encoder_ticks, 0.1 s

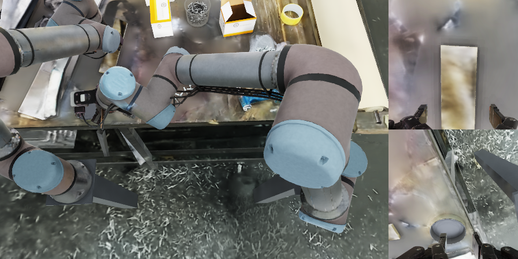R joints 153 -62 94 -151 -89 -2, 214 293 159, 20 45 -87, -91 41 0, 39. L joints 64 -71 114 -136 -89 -15, 548 330 52, 7 -1 -100, 18 98 0, 88. Camera -162 -14 951, 34 0 -94, -4 -100 -2
3789,1344,3113,331,1041,2030,39,2779,1237,3347,496,1037,1881,88

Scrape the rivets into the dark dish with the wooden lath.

3809,1504,2956,330,1060,1996,40,2779,1237,3347,497,1037,1881,88
